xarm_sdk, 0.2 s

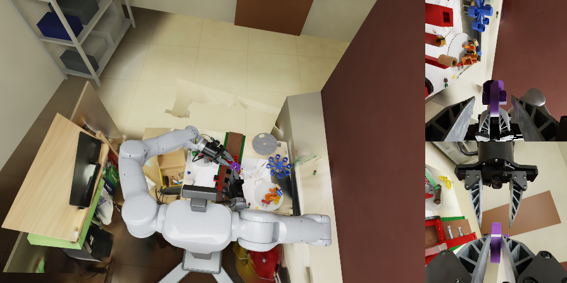R 312 -124 214, 98 16 -7, 12 -33 94, 11. L 348 -106 214, -37 -89 -26, 13 -33 93, 45. Camera -155 -47 1355, 48 3 -88, 10 -99 2
right.set_servo_cartesian([312.0, -123.7, 214.2, 94.5, -20.0, 97.9])
right.set_gripper_position(112)
left.set_servo_cartesian([348.1, -106.1, 214.1, 105.8, 13.7, -18.6])
left.set_gripper_position(459)

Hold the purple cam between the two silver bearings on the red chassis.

right.set_servo_cartesian([311.9, -123.5, 214.3, 94.4, -20.1, 97.9])
right.set_gripper_position(0)
left.set_servo_cartesian([350.7, -101.1, 216.0, 105.8, 13.6, -18.5])
left.set_gripper_position(464)
